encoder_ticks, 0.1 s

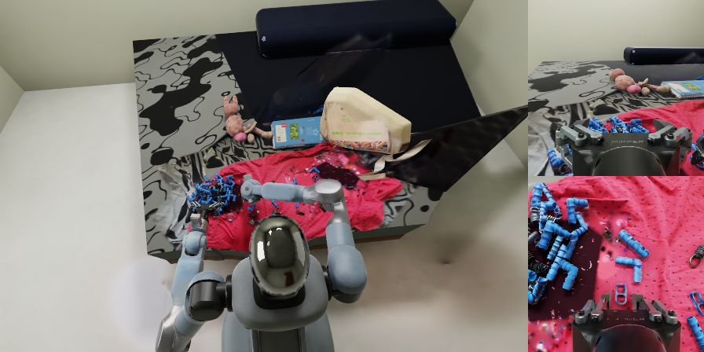R joints 16 82 -71 73 138 -21 62, 565 73 17, 34 5 -94, 15 -99 0, 36. L joints 74 -61 -31 -114 -30 21 -2, 545 271 157, 95 -15 -26, -16 -99 1, 103. Camera -170 37 1365, 55 -3 -84, -9 -100 -2
2233,2976,1240,2876,3622,1805,2754,36,2894,1356,1693,747,1706,2286,2022,103

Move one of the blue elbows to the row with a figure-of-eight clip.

2255,2969,1257,2894,3651,1803,2785,37,2894,1356,1693,747,1706,2286,2022,103
